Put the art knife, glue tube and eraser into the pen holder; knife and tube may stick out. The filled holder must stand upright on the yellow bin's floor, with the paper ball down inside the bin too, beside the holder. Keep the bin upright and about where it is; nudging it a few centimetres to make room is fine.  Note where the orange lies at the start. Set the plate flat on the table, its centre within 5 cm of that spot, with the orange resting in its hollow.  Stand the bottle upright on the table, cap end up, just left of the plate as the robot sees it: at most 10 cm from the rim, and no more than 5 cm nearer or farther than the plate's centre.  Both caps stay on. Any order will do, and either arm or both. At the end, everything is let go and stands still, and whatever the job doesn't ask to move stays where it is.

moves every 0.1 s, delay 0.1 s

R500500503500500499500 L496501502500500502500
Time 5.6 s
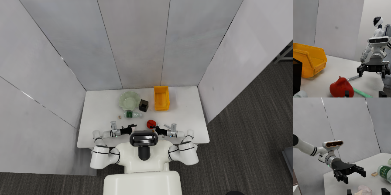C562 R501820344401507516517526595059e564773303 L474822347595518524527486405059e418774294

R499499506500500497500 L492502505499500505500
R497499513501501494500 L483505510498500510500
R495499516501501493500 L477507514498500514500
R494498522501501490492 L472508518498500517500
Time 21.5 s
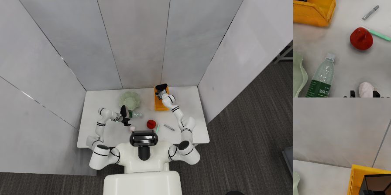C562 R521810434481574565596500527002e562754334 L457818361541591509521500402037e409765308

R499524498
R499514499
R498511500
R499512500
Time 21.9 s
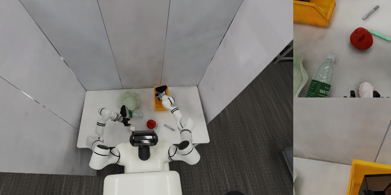C562 R521818434482574565596500527002e561756333 L457818361541591509521500402037e409765308

R499512499
R499508500
R499508499
R499507499
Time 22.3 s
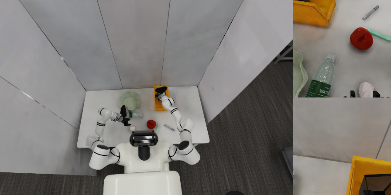C562 R521821434482574565596500527002e560756333 L457818361541591509521500402037e409765308

R499507499
R500507500
R499507499e501497502
R498504499e502497502
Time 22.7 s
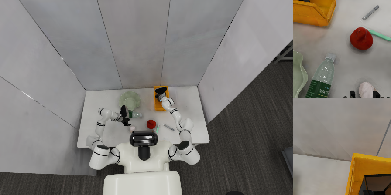C562 R521825433482574564596500527002e559757332 L457818361541591509521500402037e409765308

hold
hold
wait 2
R501499500500501500514
R501498500500501500512
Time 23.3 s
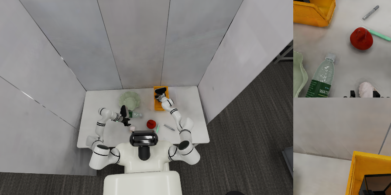C562 R521824433482574564596501527004e560756333 L457818361541591509521500402037e409765308

R500499500500500499508
hold
hold
hold
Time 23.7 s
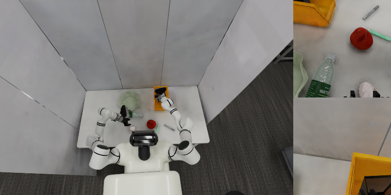C562 R521824434482574565596500527013e560756333 L457818361541591509521500402037e409765308

hold
R501495497
R501490496
R503482491500499499500
R506477486499499498500
R510484479496497495500
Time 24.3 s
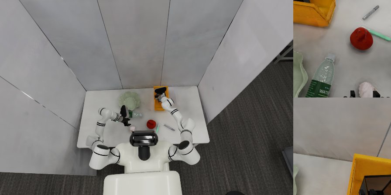C562 R521817430482575564596499528013e563756332 L457818361541591509521500402037e409765308

R512492473493496492500
R511502468491494491500
R510508467491492490500
R508508477493495493500
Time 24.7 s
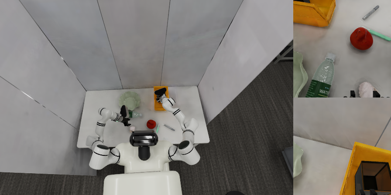C562 R525817417487584553592490537013e568755332 L457818361541591509521500402037e409765308

R507506478493495493505
R507507471492493491505
R504506479494495494500
R506506479493494494500
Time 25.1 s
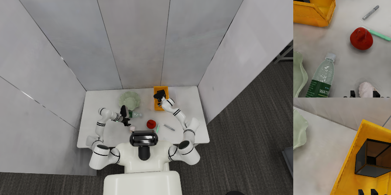C562 R528820407492589544588485545017e569753332 L457818361541591509521500402037e409765308

R508507471490491492500
R505506478493494495500
R505505479493494495500e498502499
R507508471490492493500e497502500
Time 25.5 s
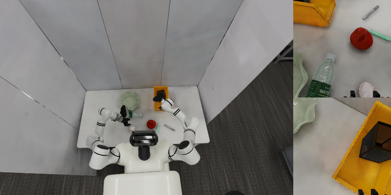C562 R531823398497594533581483556017e570752333 L457818361541591509521500402037e409765308

R503507477493495495500
R503506477493493496505
R505508470490491494505
R505506477492494496500
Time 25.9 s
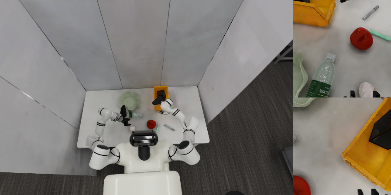C562 R534826386503598520573484567021e569753333 L457818361541591509521500402037e409765308

R505506478492494496500
R508509470489491495500
R505506477492493496500
R504505480493495497500
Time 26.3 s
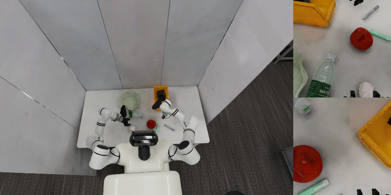C562 R537829376508599509565488575022e568752334 L457818361541591509521500402037e409765308

R504506478492493497500
R504507477492494497500
R501504486495496499500
R501503488495497499505
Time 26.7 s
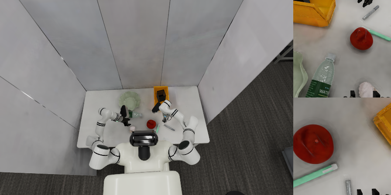C562 R539831369511599500558493581022e568752334 L457818361541591509521500402037e409765308

R502504488495497499505
R501503488496496499500
R500503490497497499500
R500502492497498499500
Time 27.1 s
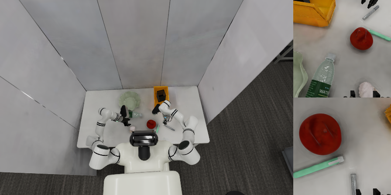C562 R540832365514599496555496584026e568752334 L457818361541591509521500402037e409765308

R500502493497498500500
R500502493498498500500
R500502493498498499500
R500502493497498499500
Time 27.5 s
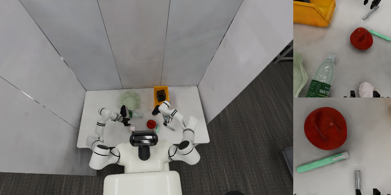C562 R541833362515599493553498585026e567753334 L457818361541591509521500402037e409765308

R499501496
R499500498
hold
hold
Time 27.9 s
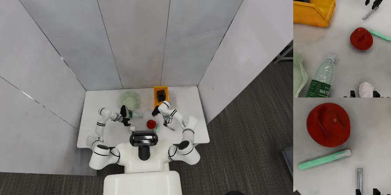C562 R541833361515598491552500585026e566753334 L457818361541591509521500402037e409765308

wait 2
R496508501
R493516503
R493520504
R493520504501499501500
R494518503
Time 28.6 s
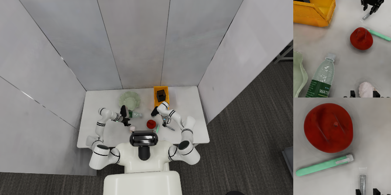C562 R538840363515598491551500586026e564754334 L457818361541591509521500402037e409765308

R496513502
R499510501
R500509500
R501508500
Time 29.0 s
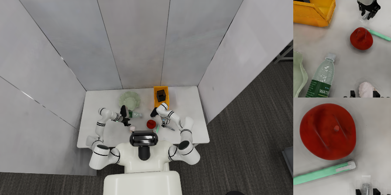C562 R537845363514599492551500586026e562756333 L457818361541591509521500402037e409765308

R502508499
R502507500
R501507499
R501505500
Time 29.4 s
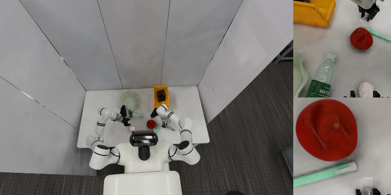C562 R538848363514599492551500586026e561756332 L457818361541591509521500402037e409765308

R501504500500500500474
R501504500500500500474
R501503499500500499486
R501502499500500499488
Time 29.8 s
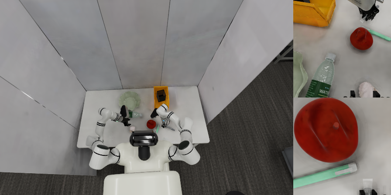C562 R538849363515599492551500586013e561757332 L457818361541591509521500402037e409765308

R501502499500500500488
R501502499500500500488
R501502499
R501502499
R501502499
R501502499
R501502499
R501502499
R501502499
R501502499
R501502499
R501498500
R501494501
R500483508504502502490
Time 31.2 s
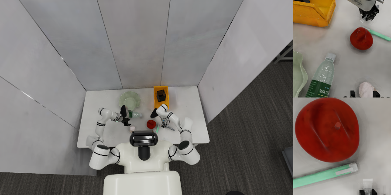C562 R538848362515599491550500587013e562756332 L457818361541591509521500402037e409765308

R500474517508504504490
R502470524512506506490
R502468529514507507490
R503466531515507508490
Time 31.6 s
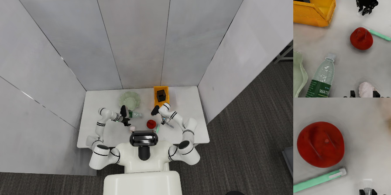C562 R535836371505600506556492582013e570755331 L457818361541591509521500402037e409765308

R503466532515507508490
R503467532514506508490
R501466532515506509490
R501465532515507510490
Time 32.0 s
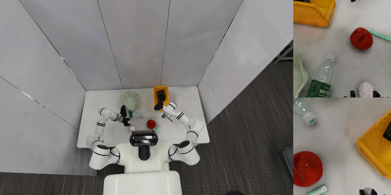C562 R534821384493596527565484574013e578754327 L457818361541591509521500402037e409765308

R501466532514507510490
R501466532514506511490
R500466532514506511490e506506488
R500468532513506511490e502508488
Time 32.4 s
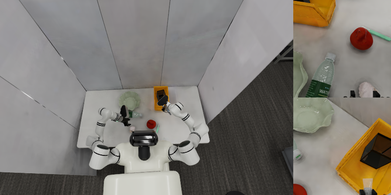C562 R533807397481586547574481564013e582755323 L457818361541591509521500402037e409765308

R497470531513505512490
R496478532512504512490
R497485534511504512490
R498492524507504509490
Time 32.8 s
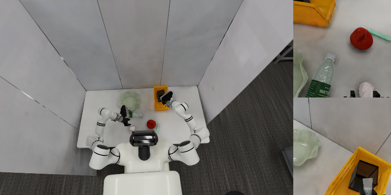C562 R532797411470572563581484557013e582758319 L457818361541591509521500402037e409765308

R497496524507503508490
R496498532509503510490
R498498528507503509490
R497495527507502509490
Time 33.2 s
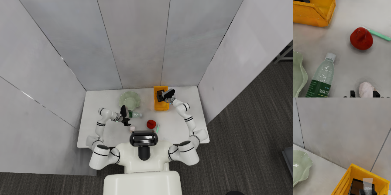C562 R530796422465562571585489552013e580761317 L457818361541591509521500402037e409765308

R496491533509502511490e486507501
R497491527508503510490e487506502
R493492526507502511490
R495491532509502512490
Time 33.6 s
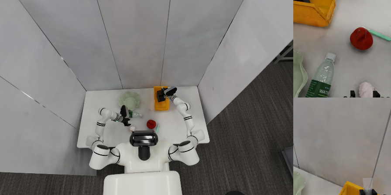C562 R529793434459548578587494549013e576762318 L457818361541591509521500402037e409765308

R498500526507502510490
R498510517504502507490
R500524508501501505490
R500530502501501503490
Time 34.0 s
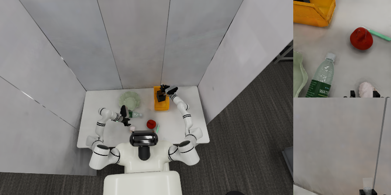C562 R528798442456538581587497549013e573762321 L457818361541591509521500402037e409765308

R501518500499502503490
R499516500499501503490
R501519501
R499522499498501503490
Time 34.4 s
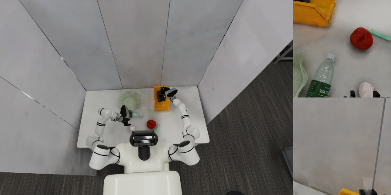C562 R530807442457538582588498547013e568763322 L457818361541591509521500402037e409765308

R496510500
R498508500
R500510500
R499510499
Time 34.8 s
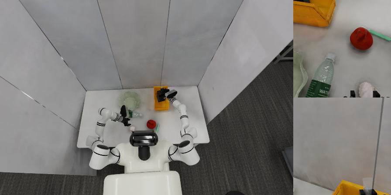C562 R530812441457538582588499547013e565764323 L457818361541591509521500402037e409765308

R498506500
R500506501
R500506501
R499505500
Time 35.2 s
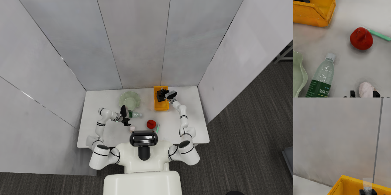C562 R530815441457538582588500547013e563763324 L457818361541591509521500402037e409765308

R499505500
R500505500
hold
hold
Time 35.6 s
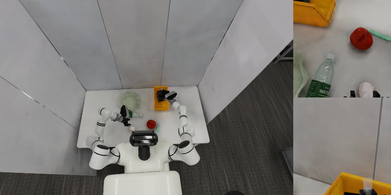C562 R530817441456538582588500547013e562762326 L457818361541591509521500402037e409765308

hold
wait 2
R500499500500500500516
R500498499500500500516
R500499499501500499512
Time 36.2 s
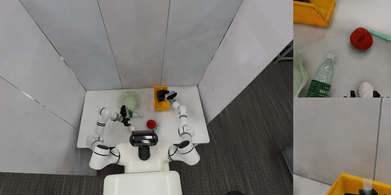C562 R529816441456537582588501547026e562762325 L457818361541591509521500402037e409765308

R501502499
hold
hold
hold
